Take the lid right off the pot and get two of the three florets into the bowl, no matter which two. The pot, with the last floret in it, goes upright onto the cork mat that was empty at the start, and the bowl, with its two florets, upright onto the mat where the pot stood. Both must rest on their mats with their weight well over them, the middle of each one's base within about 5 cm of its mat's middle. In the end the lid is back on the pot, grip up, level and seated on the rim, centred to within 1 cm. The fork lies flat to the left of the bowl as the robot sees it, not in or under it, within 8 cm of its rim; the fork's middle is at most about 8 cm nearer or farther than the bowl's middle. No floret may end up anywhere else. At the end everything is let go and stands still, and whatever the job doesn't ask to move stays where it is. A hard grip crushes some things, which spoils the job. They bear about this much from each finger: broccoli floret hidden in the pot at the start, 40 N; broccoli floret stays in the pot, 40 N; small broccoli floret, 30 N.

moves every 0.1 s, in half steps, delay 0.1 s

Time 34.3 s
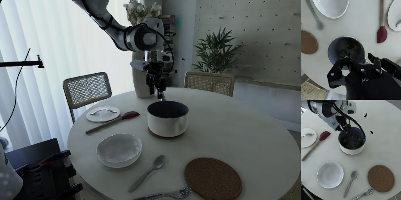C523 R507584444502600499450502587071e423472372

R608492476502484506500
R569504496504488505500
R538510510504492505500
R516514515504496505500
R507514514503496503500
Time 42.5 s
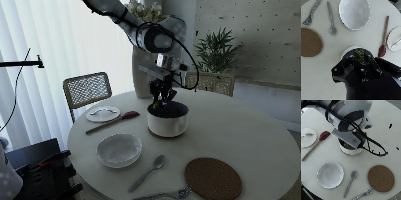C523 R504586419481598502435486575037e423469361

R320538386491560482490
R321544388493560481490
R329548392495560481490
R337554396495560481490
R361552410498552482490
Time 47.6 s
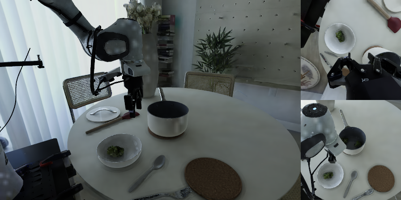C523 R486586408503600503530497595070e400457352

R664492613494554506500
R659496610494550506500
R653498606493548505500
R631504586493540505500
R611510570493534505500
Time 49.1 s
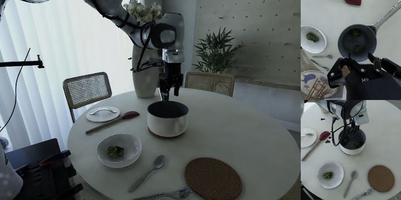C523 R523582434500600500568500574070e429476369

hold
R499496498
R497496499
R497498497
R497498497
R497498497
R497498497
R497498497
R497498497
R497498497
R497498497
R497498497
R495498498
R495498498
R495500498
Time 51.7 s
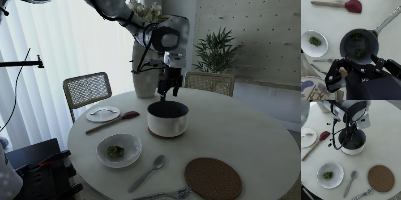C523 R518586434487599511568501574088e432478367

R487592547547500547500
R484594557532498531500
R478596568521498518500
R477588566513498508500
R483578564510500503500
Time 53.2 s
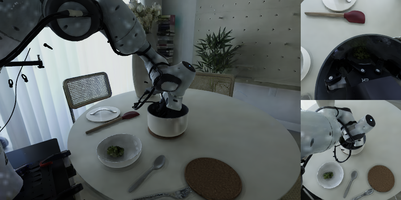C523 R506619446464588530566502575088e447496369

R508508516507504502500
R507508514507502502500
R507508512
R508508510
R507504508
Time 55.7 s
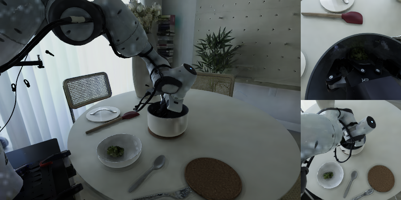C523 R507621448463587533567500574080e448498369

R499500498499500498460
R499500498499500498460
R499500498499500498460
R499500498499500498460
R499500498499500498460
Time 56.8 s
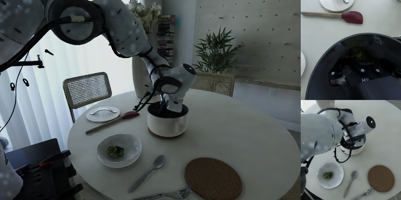C523 R507621448464587533567500574063e447497369

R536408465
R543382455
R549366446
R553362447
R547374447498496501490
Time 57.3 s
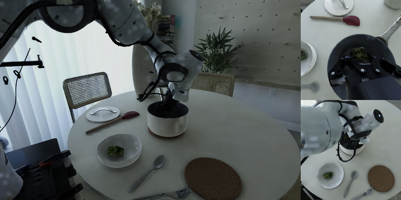C523 R513604442466588533568498574062e445490365

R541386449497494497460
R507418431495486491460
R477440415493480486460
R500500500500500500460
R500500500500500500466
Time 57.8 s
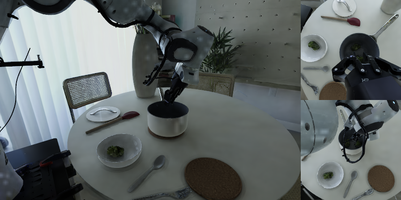C523 R518587432469590530564496577030e440483361

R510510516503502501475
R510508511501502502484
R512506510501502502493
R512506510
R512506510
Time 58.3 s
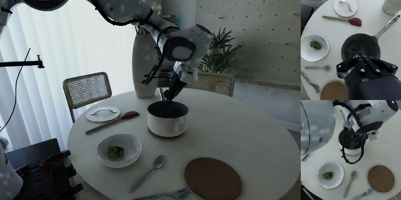C523 R518586432469590530563496577000e439481361

R511506517493516505540
R511508524483528506540
R508510533467548510540
R508510540457560509540
R505514543450570510540
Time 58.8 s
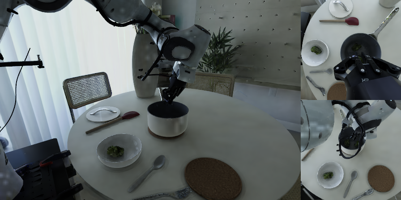C523 R518587434470592527574504567025e439482363

R504516541448574508535
R503520531448574508527
R504526522449572506518
R500548513463554503510
R496568508475536503500
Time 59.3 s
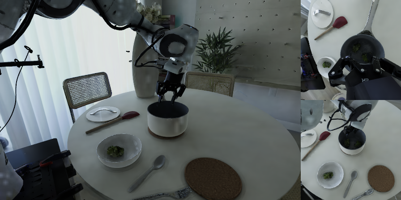C523 R516591441475596511595521524063e437486373

R490588502485518501500
R491600499492510501500
R489594500494506500500
R487580500
R488562502
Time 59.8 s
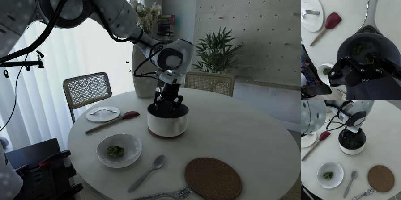C523 R514606442475597506596524513064e439491378

R490548502
R490542502
R490542502
R488544502
R488544502
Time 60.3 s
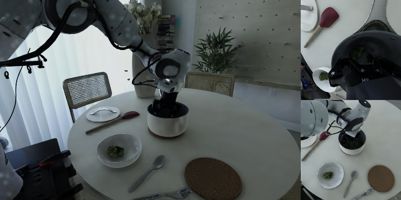C523 R512615442475597505596524512064e440495380

R491532503
R495520504
R497508503
R499502503
hold
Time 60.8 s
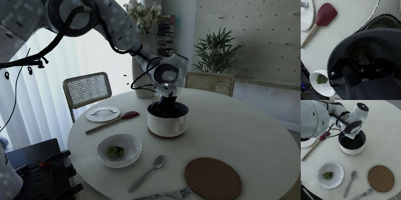C523 R511620442475597505596524512064e440496381

hold
hold
hold
hold
hold
hold
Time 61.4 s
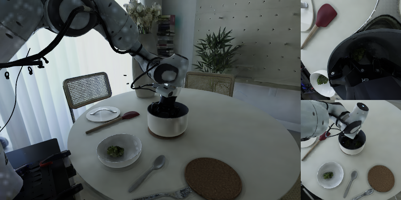C523 R511620443475597505596524511064e440496381

hold
hold
R500502500500500500460
R500502500500500500460
R500502500500500500460
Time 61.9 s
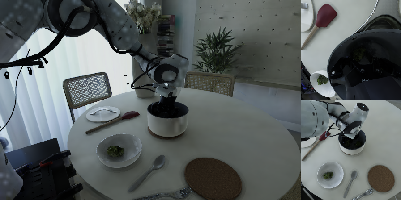C523 R511620443475597505596524511056e440496381

R500500500500500500460
R500500500500500500460
R500500500500500500460
R500500500500500500460
R500500500500500500460
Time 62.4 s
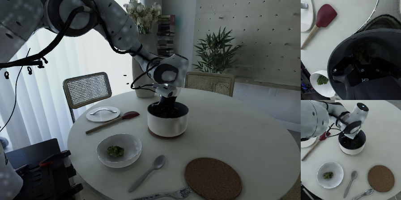C523 R511620443475597505596524511041e440496381

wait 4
R508470499
R514440497
R524400496
R529364492
R531344491
R530338489
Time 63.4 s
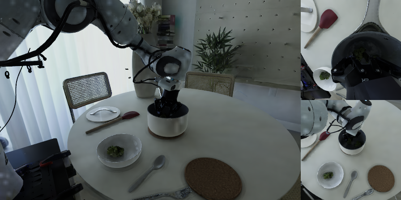C523 R515609443477597506597523511041e439493380

R518358479500492500490
R508380469501486497490
R475414432502474495490
R446440398502462493490
R412470362502454489490
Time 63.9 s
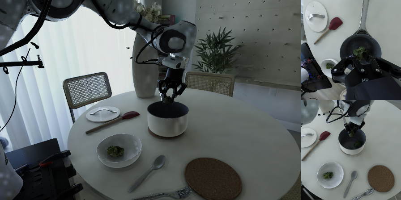C523 R518587440479597507597520517041e434484375

R388490343503448486490
R369508333503444484490
R358518330502442482490
R354528334502442482490
R355534340501442480490
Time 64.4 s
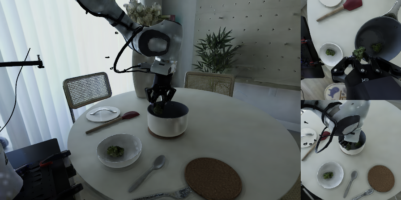C523 R503589416485599504589512544041e420468363

R361544346501440480490
R365550351501440480490
R382558368499444481490
R399564386500448483490
R432566423499458485490
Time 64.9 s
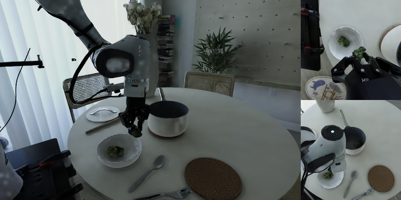C523 R481601391494600502571503570041e406459353

R460570453498468490490
R484562478498478494490
R498560490499486496490
R508552497497488499490
R511546500497490499490
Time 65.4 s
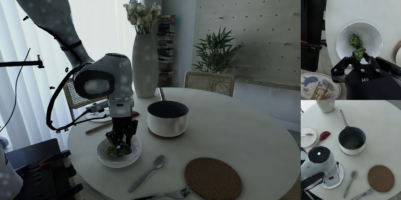C523 R473613383499600501562500579041e407459353

R511530502500492500490
R504522501499492503490
R500520500499492503490
R498518501497492503490
R498518501497492503490
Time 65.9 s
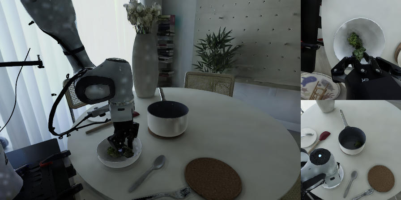C523 R474616383501600502561498579041e410460354

R496518501497492503490
R496518501497492503490
R496518501497492503490
R496518501498492505516
R496518501498492505516
R496518501498492505516
R499514503499492503510
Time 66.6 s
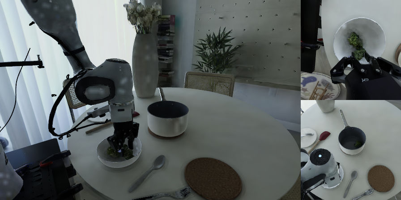C523 R474617383500600501561499579051e410461355

R506506504498494501500
R510498505
R511494502
R508494499
R504496499
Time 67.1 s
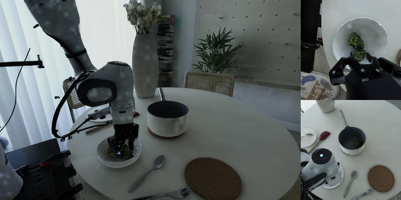C523 R474619383499600500559500581057e412462356

R499496498
R496498499
R496498499
R496466499
R496436499
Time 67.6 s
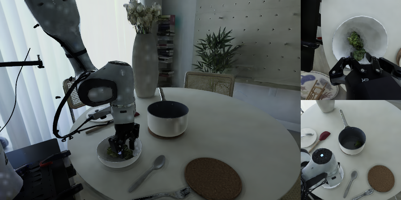C523 R475618383500600500558500581057e412461355

R502400510501486502484
R506376521502472499484
R519370559504446499487
R530376593504428499500
R538400629502414499500
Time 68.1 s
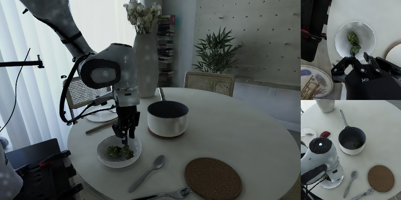C523 R477603388499600500544500590040e403457351

R546422649500408500500
R554446661501406502500
R560464665499406503500
R567482667499404503500
R572494670499404503500
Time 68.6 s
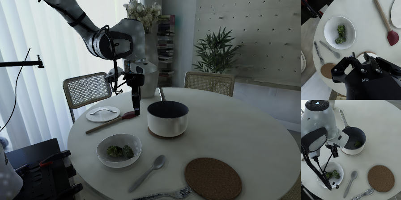C523 R485587414501600501489499599040e403458355

R574504673499404503500
R574508675497406503500
R569518660497414503500
R561526646499424503500
R546546604499444503500
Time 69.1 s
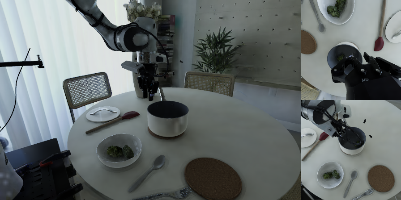C523 R496585442500600501437500578040e417467368

R532560571499460503500
R519582540499476503500
R510596526499486503500
R504590522500492500500
R503582520501494497500
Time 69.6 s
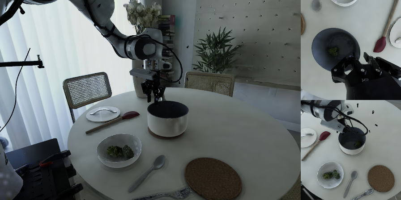C523 R501596451498600500423499564040e426477375

R503554520501494497500
R504528518
R504510518
R504502518
R504502516
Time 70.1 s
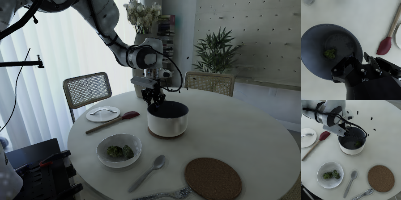C523 R501604452498600500423498563040e429481378

R501504515
R500506513
R503506508
R503506503
R504502499
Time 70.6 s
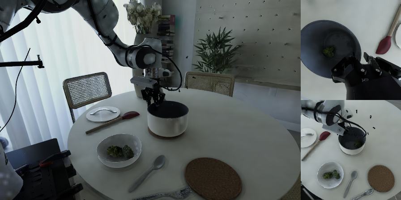C523 R501605454499600500421499562040e429481379

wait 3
R496498501
R496498501
R496500501
R496500501
R496500501
R496498501
hold
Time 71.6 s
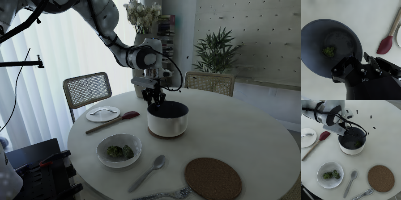C523 R502605454499600500421500562040e429481379

hold
hold
hold
R497500499500500500460
R497500499500500500460
R497500499500500500463
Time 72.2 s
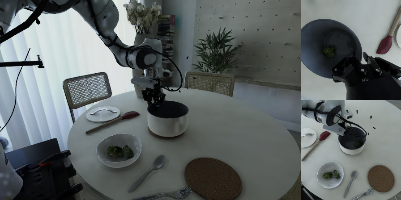C523 R501605454499600500421499562033e429481379

R497500499500500500472
R497500499500500500481
R497500499500500500490
R497500499500500500494
R497500499500500500494
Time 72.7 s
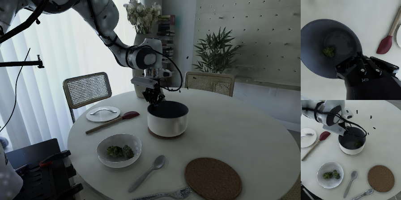C523 R502605454499600500421499562007e429481379

R497500499500500500494
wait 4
R504474505
R512448510
R516426514
R519406517
R532400499502502499494
R546398479503504497495
R570402430502508495495
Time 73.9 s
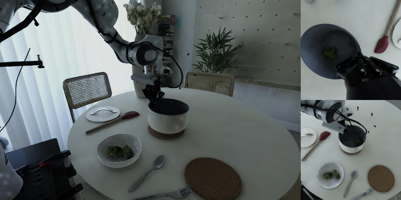C523 R501601454497600500422498562005e428480378

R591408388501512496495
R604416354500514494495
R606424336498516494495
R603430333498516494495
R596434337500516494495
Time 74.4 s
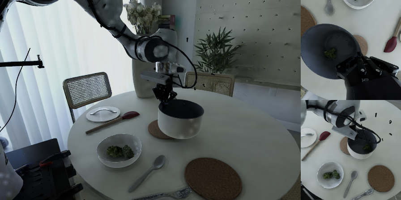C523 R516595434497600500427497568005e430477370

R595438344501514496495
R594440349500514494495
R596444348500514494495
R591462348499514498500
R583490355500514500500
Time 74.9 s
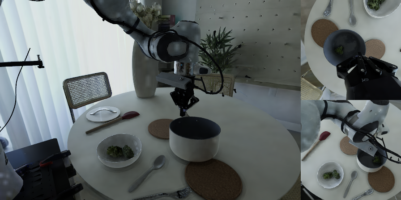C523 R533589404500600501434499575000e432475361

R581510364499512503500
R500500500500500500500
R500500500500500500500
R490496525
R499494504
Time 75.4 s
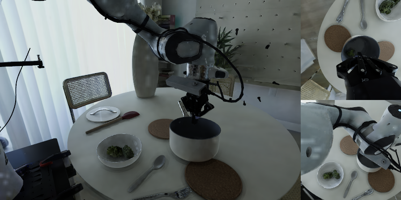C523 R539588390500600501437499577000e434475356

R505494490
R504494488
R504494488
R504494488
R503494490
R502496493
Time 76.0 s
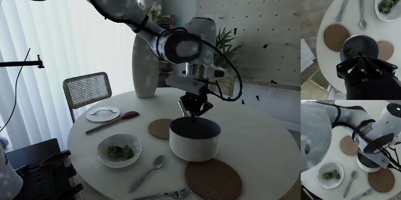C523 R539588390500600501437499577000e434475357

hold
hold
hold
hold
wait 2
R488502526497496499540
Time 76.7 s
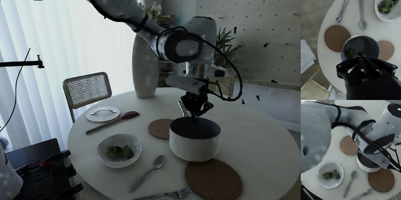C523 R539588390500600501438500578000e433475357

R473504550496492499540
R456510578491488499537
R445512594489484500528
R443518600487482498520
R443522595487482498511
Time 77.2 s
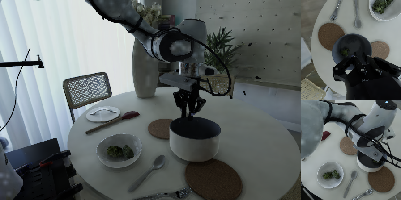C523 R533589401500600499434501575033e432474360

R455528574489486498500
R469532554489488498500
R487526528492492496500
R502520510495494498500
R511514500495496498500
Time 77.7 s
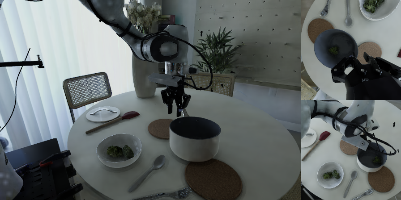C523 R524592414500600494428504570040e429474366

R514512497
R514510497
R513510500
R513510500
R511508502
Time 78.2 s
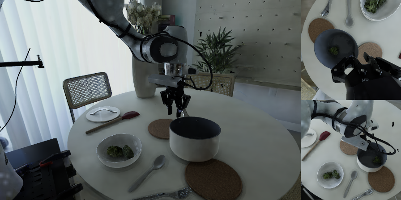C523 R524593413500600493427506569040e429475366

R510504505
R508500505
R504498505
R501498502
hold
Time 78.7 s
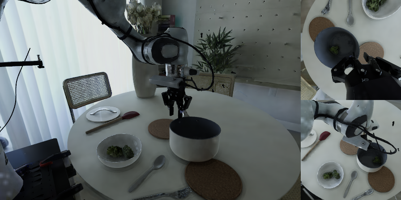C523 R525594414501600492427507568040e431476367

R497498499
R497498497
R497498497
R497498497
R495498498
R496498499
R496498499
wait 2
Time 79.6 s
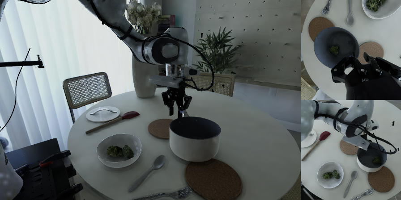C523 R525594414501600492427506568040e431476367

hold
R494514496501496502500
R489530493503492503500
R488548491503490503500
R490564491503490503500
R495570493504492501500
R499574498504494499500
R502564499504494499500
